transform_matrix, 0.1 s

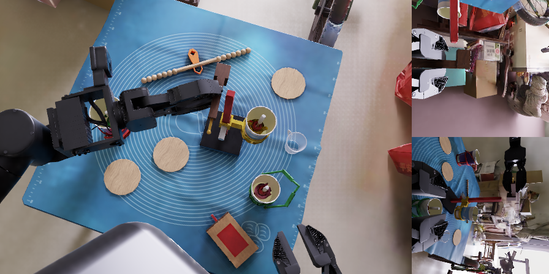R 254 -133 192, 69 69 -21, 71 -71 0, 31. L 404 108 323, 65 -76 -5, -2 -8 100, 16. Camera 165 10 941, 25 12 -96, 43 -90 0
right matrix: 0.149 0.707 0.692 0.254 0.145 -0.708 0.692 -0.133 0.978 -0.003 -0.207 0.192; gripper: 0.031
left matrix: 0.759 -0.018 0.651 0.404 0.648 -0.077 -0.758 0.108 0.064 0.997 -0.046 0.323; gripper: 0.016

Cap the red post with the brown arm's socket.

right matrix: 0.148 0.706 0.692 0.254 0.145 -0.708 0.691 -0.133 0.978 -0.002 -0.207 0.192; gripper: 0.030
left matrix: 0.749 -0.001 0.663 0.397 0.663 0.007 -0.749 0.089 -0.004 1.000 0.006 0.322; gripper: 0.000
